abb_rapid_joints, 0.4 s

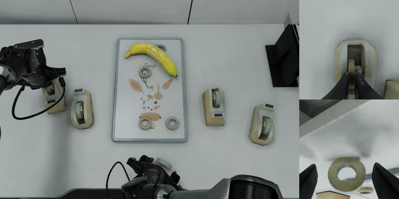R joints 78 118 -62 -38 56 -46, 176 -27 32, 46 -26 -85, 50 86 1, 64. L joints 1 113 -74 4 42 -16, 416 317 71, 22 5 -97, 24 -97 0, 6. Camera 5 1 875, 41 1 -91, 1 -100 0
T_ROB_R: MoveAbsJ [78.4,118.4,-62.2,-37.9,56.4,-46.3], vmax, fine, tool0;
T_ROB_R: g_MoveTo 64.1;
T_ROB_L: MoveAbsJ [0.6,112.6,-73.5,3.8,42.1,-16.3], vmax, fine, tool0;
T_ROB_L: g_MoveTo 6.2;

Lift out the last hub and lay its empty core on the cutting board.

T_ROB_R: MoveAbsJ [72.4,108.3,-62.7,-38.1,46.2,-48.2], vmax, fine, tool0;
T_ROB_R: g_MoveTo 64.2;
T_ROB_L: MoveAbsJ [-3.8,104.6,-76.7,2.3,46.7,-11.5], vmax, fine, tool0;
T_ROB_L: g_MoveTo 0.0;
